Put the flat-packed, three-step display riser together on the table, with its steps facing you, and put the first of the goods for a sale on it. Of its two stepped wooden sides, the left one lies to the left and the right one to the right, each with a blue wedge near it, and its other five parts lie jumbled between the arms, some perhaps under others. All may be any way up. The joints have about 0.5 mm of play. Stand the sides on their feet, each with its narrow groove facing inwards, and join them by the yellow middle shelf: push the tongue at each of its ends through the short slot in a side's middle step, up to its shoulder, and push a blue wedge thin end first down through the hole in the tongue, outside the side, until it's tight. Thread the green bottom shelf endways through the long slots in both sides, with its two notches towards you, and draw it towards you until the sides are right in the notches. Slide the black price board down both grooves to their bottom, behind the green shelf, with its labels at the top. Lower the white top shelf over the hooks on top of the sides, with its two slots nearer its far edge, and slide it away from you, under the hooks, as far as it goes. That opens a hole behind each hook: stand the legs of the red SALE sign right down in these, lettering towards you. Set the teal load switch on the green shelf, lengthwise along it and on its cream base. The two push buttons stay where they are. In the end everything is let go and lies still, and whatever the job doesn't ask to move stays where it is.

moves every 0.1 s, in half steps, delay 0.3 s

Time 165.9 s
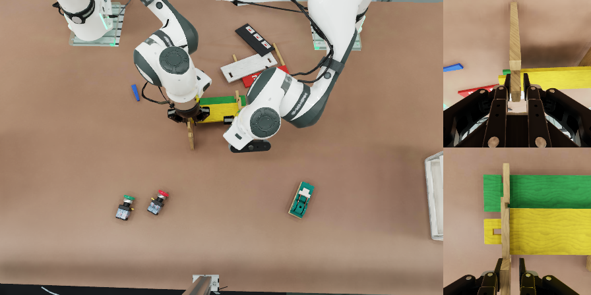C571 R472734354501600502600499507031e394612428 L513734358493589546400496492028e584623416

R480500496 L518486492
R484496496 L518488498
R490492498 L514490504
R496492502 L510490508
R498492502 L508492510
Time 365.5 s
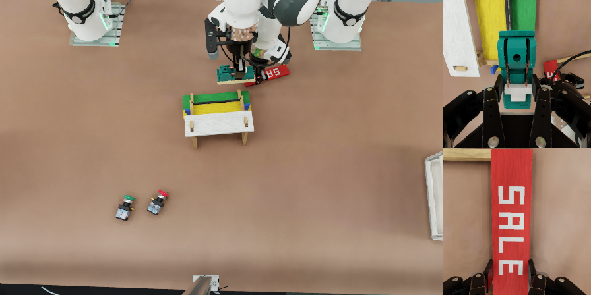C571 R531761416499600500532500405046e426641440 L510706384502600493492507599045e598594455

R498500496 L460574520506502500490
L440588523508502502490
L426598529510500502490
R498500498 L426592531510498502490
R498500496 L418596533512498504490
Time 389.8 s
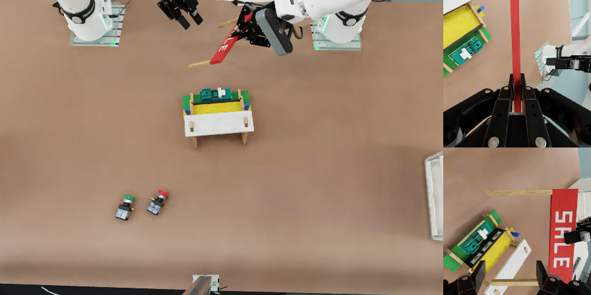C571 R477677407558572462560431460068e345589477 L506672392429569515440430539011e624589471

R516526490522528506500 L523476440472528496490
R524530484524528506500 L521478430472528494490
R530536480526530506500 L519482422470530494490
R528536480524528508500 L517486430472528492490
R532538478526532506500 L515488422470530490490
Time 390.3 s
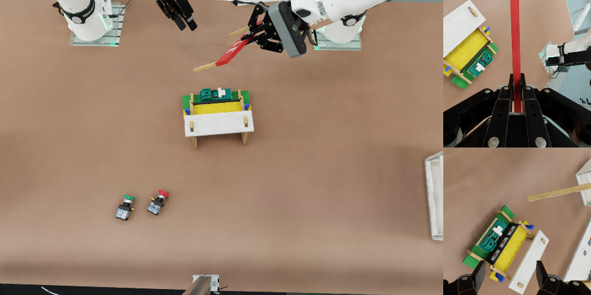C571 R474681407549579463554439442068e345589478 L512663381429570512446436554011e624589469

R534540476530536504500 L513488416466534488490
R534542474532540502500 L507490410462538486490
R534544470534542502500 L503494406462540484490
R534546470534544500500 L499500406462540480490
R534546468534546500500 L495504406462540478490
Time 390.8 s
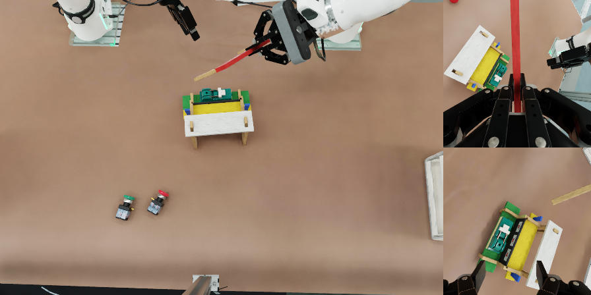C571 R476685404541585466544449426068e351588475 L514658369432572510454446571011e620589464

R532544466532548496500 L483518414464540474490
R528542464530548492500 L473530422466540470490
R526540460528548490500 L463546434468538466490
R522540460526548490500 L453554440468538464490
R522536462522546490500 L442564461474532462490
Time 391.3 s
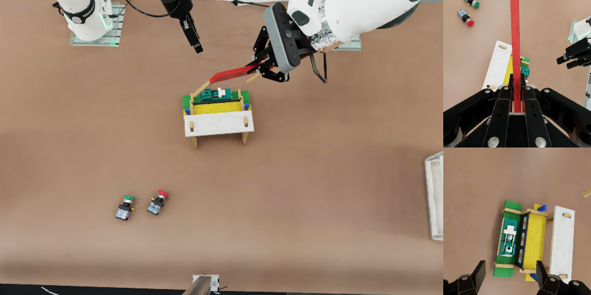C571 R480692400533591474517467407068e362588469 L513656352440580506470471591011e610592453

R522532464520544488500 L436572475478528462490
R520528468516536488500 L440568485482522464490
R520526468514536486500 L444572489486518466490
R518526466510538484500 L446574491486514466490
R516524468508534484500 L456564490488510470490
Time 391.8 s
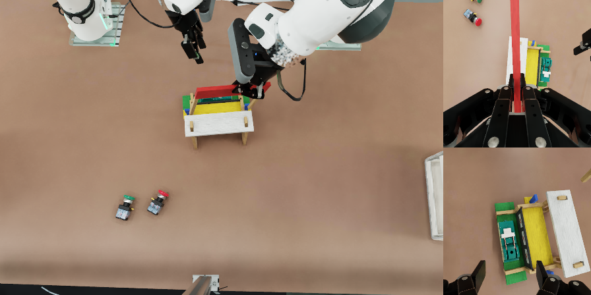C571 R482697395531592477488479403068e369589465 L504666345458591502484490598011e598597444

R516526466508538482500 L470566490490508476490
R516528462508542482500 L482568490492506482490
R512530458504546480500 L496550488494504488490
R510530456498548480500 L504530486494502492490
R508530456494548478500 L506512488494502494490
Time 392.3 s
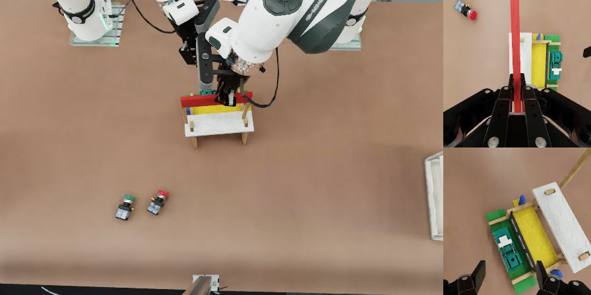C571 R485699391534590475464488407068e372590462 L494679346472596500491498600011e588603440

R506530460492548478500 L506500490494502494490
R504530462492546476500 L506498492494502494490
R504528464492546476500 L506500492494502494490
R508522466490540478500 L504500496496500496490
R512516472490530482500
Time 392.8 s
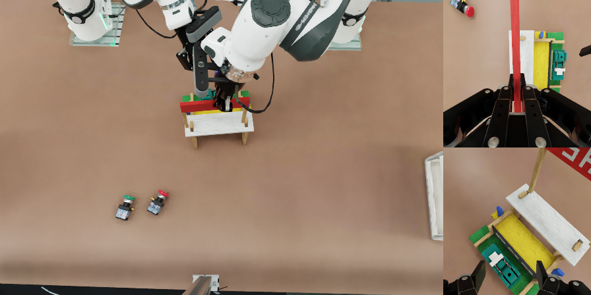C571 R486702385536585461436492424068e375591459 L494684345475597500492498600011e585605438

R516514472488530484500
R516514480490522490500
R516514480488524490500
R514516478486526490500
R512516478486524490500
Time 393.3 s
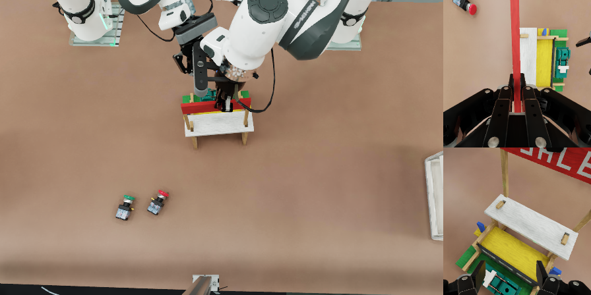C571 R486704380535577447418497442068e378592457 L494684344477597498492501600011e585605438

R512518478486526490500
R512518478484526490500
R510518480486524490500
R512520486490516494500
R512520492496506498500
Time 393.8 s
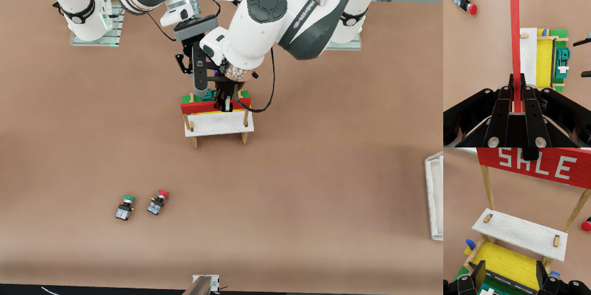C571 R486704377529569434409499459068e380593457 L494684344477597497492501600011e585605438

R510518494
R508516496
R506516496
R504518498
R504518498
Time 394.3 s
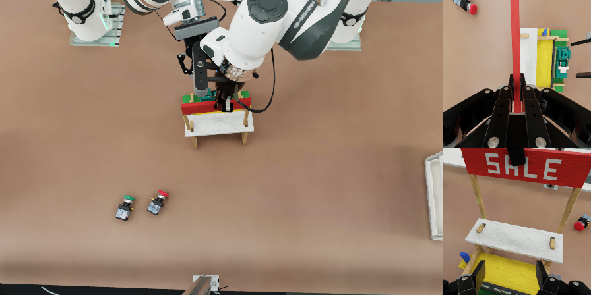C571 R487704375525564428405501468068e383594457 L494684344477597497492501600011e585605438

R504514498
R504508498
hold
hold
hold
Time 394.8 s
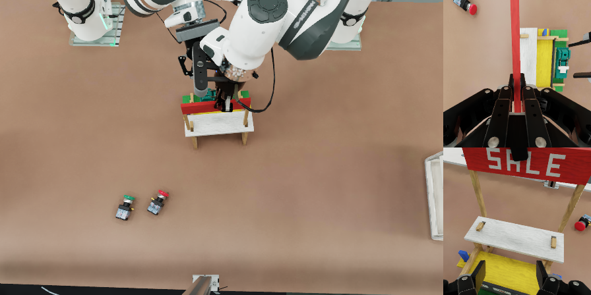C571 R487706375525564428406500467068e384594457 L494684344477597497492501600011e585605438

hold
hold
hold
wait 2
R496498500
R496498500
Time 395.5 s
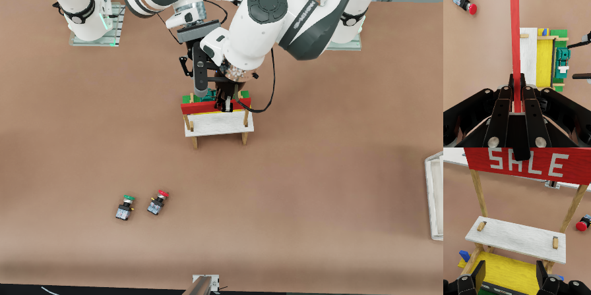C571 R488706375525565428406500467068e385595457 L494684344477597498492501600011e585605438

R496498500
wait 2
R498498502
R498498502
R498498502
R498498502 L504506500
R498498502 L506512498
R498498502 L508518498500502500490
R498498502 L510522498
L508520498
L506518498500506502490
L506514498
R498500502 L504510498
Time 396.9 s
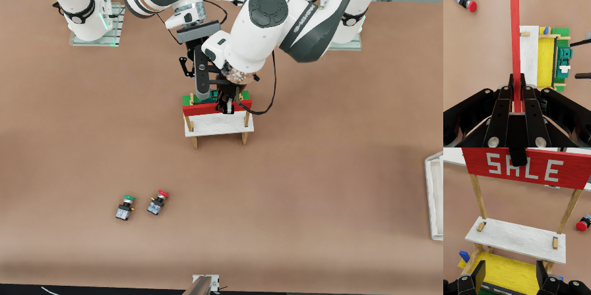C571 R488706374526565428406500466068e385595456 L495686344477597497491501600011e585605438

R496502502 L502508500
R496502502 L500504500
R498500502 L498502504
L498500506
L496500508
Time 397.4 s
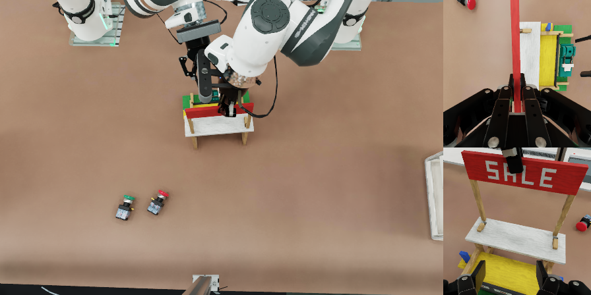C571 R488706375526565428406500466068e385595457 L497689343477597497492501600011e585605438

L498498510
L498498512
L498496512
L498496510
L498496508
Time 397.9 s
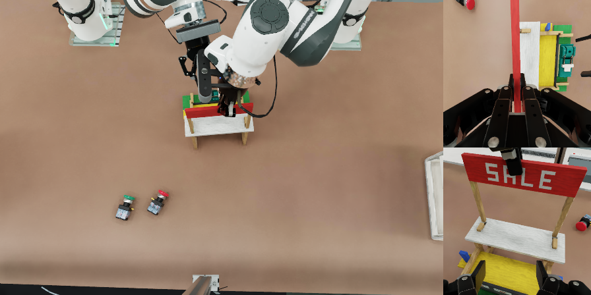C571 R487706375526565428406500466068e385595457 L496690344477597497493501600011e586605438

L500496506
L500498506
L498498504
L498498504
L496498504
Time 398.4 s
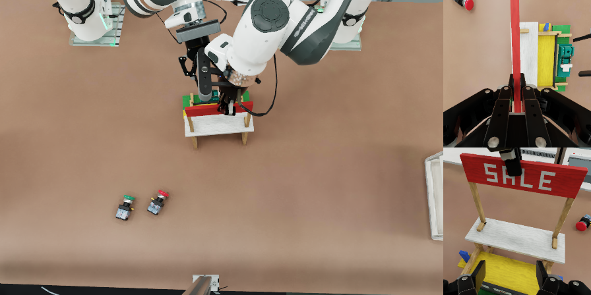C571 R487706375526565428406500466068e385595457 L496690345477597498493501600011e586604438

L496498502
hold
hold
hold
hold
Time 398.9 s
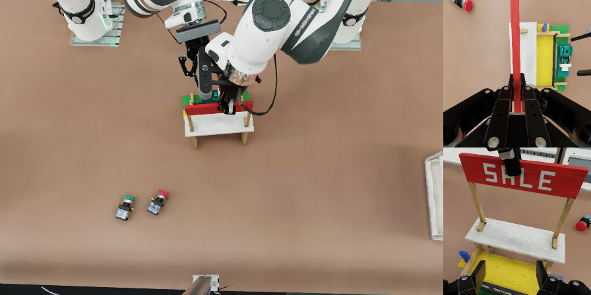C571 R487706375526565428406500466068e385595457 L496689345476597498494501600011e586604439

L500504500
L500506500
L500508500
L500510500
L500512500
L500512500
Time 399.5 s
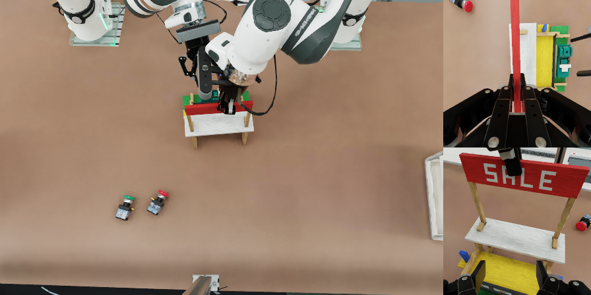C571 R487706375526565428406500466068e385595457 L496689345476597498494501600011e586604439

L500514498
L500514498
L500516498
L500518496
L500516496
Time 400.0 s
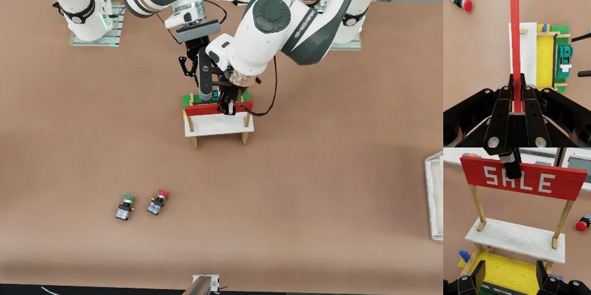C571 R487706375526565428406500466068e385595457 L496690345476597498494501600011e586604439

L500512496
L498508496
L498508496
L498508496
L498508496
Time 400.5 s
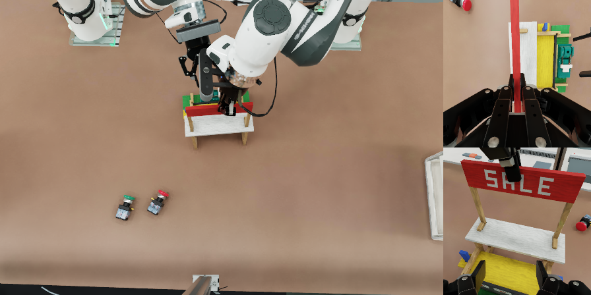C571 R488706375526565428406500466068e385595457 L496692345476597498494501600011e586604439

L498508496
L498508496
L498506496
L498506496
L498502496
L498500496
L498498496
L498496496
L498496496
L498496496
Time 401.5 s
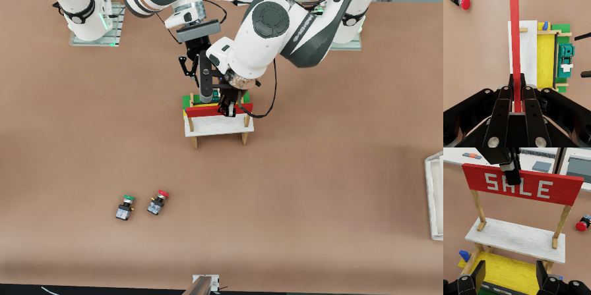C571 R488706375526565428406500466068e385595457 L497693345476597498494500600011e586604439

L498496496
L498496496
L498496496
L500498498
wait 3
L502504498
L502508498
L502514498
L502518500
L502522500
L502524500
L502522500
L502520500
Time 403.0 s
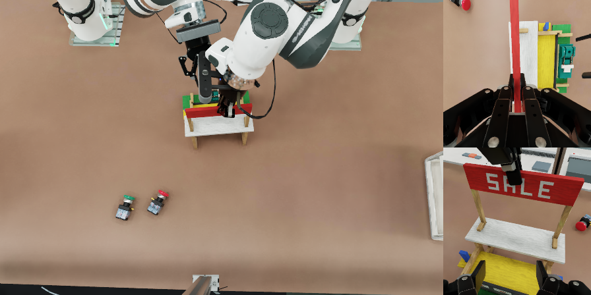C571 R487706375526565428406500466068e385595457 L496694345476597498494500600011e585605438

L502518502
L502516502
L502514502
L502512502
L502510502
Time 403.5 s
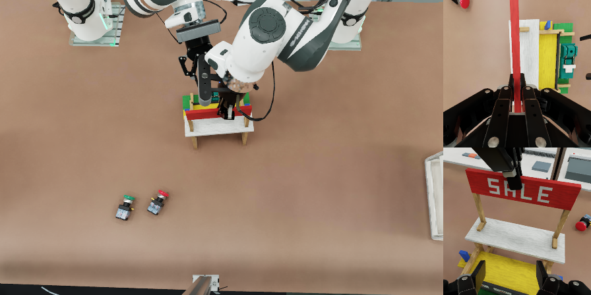C571 R487706375526565428406500466068e385595457 L496696345477597498494500600011e585606438

L502510502
L502510502
L502508504
L502508504
L502508504
L502508504502500500525
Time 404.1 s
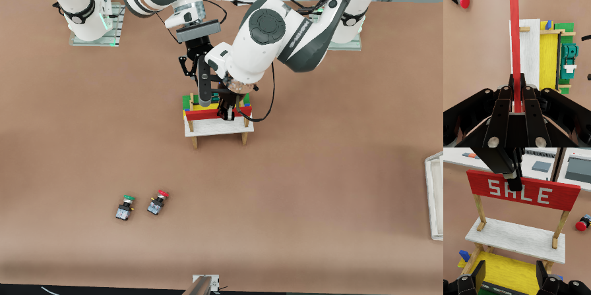C571 R487706375526565428406500466068e385595457 L496697344477597498494501600011e584606437

L502508504502500500525
L502508504502500500525
L502506506502500500516
L502502506
L500496506
L500494504
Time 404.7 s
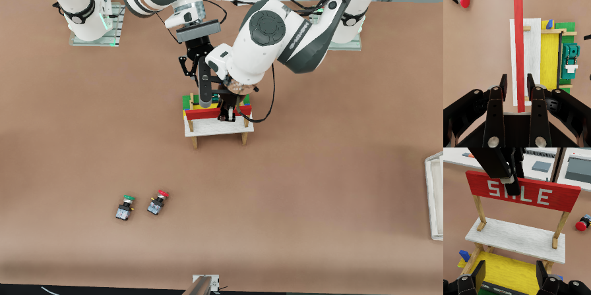C571 R487706375526565428406500466068e385595457 L496698344477597498494501600034e584606437

L500494504
L500494504
L502494504
L502494502
L502494502
R486478528500494500500 L518452504
R471456556502490500500 L534412508502498500500
R455450570504478498500 L558408523506490496500
R439450575506470498500 L578422535510482494500
R431460569508466498500 L588450543512476490500
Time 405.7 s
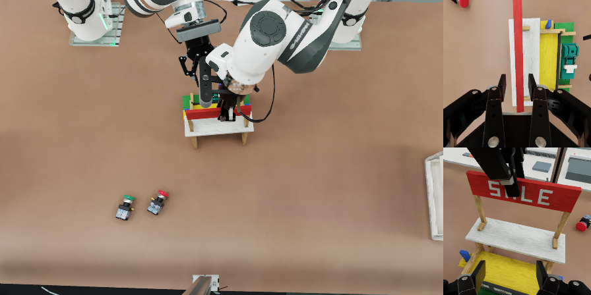C571 R488705375526565428406499466068e383594457 L497696345476597499494500600036e585605438

R421466561506464498522 L596480551512472488500
R417470557506464498522 L601498555514470486500
R415472559504464498520 L603504559514468484500
R430476549502472498506 L584506547510474486500
R426474553502476500500 L586504549508474484500
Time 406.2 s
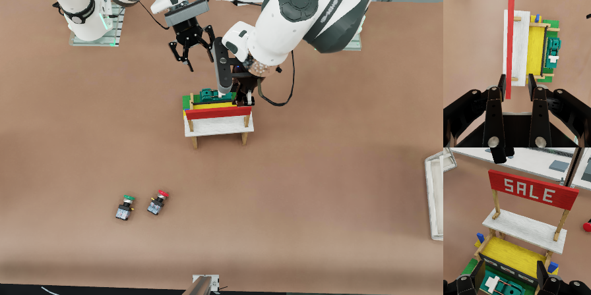C571 R482698387538567436413502450076e370590463 L507683350476597504484492598036e594599443

R423474557500476502500 L588504551508470484500
R415472563500476502500 L597504557508468482500
R424476553502482500500 L582504547506474486500
R421472557502486500500 L584502551504472486500
R417472561502490502500 L589504553504470486500
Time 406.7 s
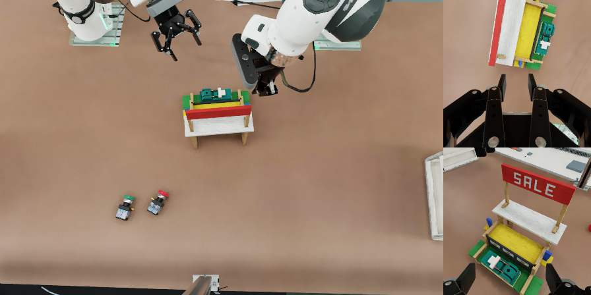C571 R472694395547568444423501437089e356589468 L520683359481598509468485594036e602594449

R411470567500490502500 L597506559504466484500
R421476555500492500500 L582504547504474486500
R438482541 L584506549502472486500
R460490526 L588508551500470484500
R478496518 L597510557498466484500
